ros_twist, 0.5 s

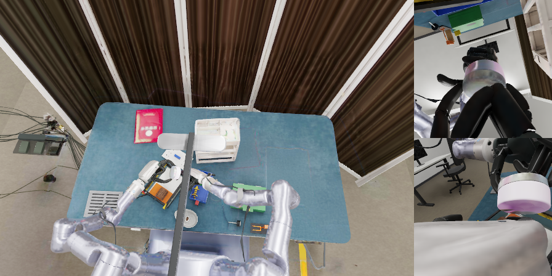R 343 99 157, -47 84 -27, 87 40 -28, 67, tips -18 87 127, -32 138 145, -31 74 86, -43 74 67, -58 71 57. L 391 144 186, -4 -99 -12, 96 -8 29, 58, tips 24 88 127, 45 133 145, 34 77 77, 47 83 63, 62 81 51. Camera 10 -39 1320, 45 3 -89, 8 -100 1

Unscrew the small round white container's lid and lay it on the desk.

right_twist: {linear: {x: 0.001, y: -0.059, z: 0.038}, angular: {x: 0.18, y: 0.30, z: -0.32}}
right_gripper: {position: 0.073}
right_thumb: {thumb_x: 0.000, thumb_y: 0.000, thumb_z: 0.000}
right_index: {index_x: 0.000, index_y: 0.000, index_z: 0.000}
right_middle: {middle_x: 0.000, middle_y: 0.000, middle_z: 0.000}
right_ring: {ring_x: 0.000, ring_y: 0.000, ring_z: 0.000}
right_little: {little_x: 0.000, little_y: 0.000, little_z: 0.000}
left_twist: {linear: {x: -0.037, y: -0.120, z: 0.055}, angular: {x: -0.45, y: -0.11, z: -0.10}}
left_gripper: {position: 0.014}
left_thumb: {thumb_x: 0.000, thumb_y: 0.000, thumb_z: 0.000}
left_index: {index_x: 0.000, index_y: 0.000, index_z: 0.000}
left_middle: {middle_x: 0.000, middle_y: 0.000, middle_z: 0.000}
left_ring: {ring_x: 0.000, ring_y: 0.000, ring_z: 0.000}
left_little: {little_x: 0.000, little_y: 0.000, little_z: 0.000}
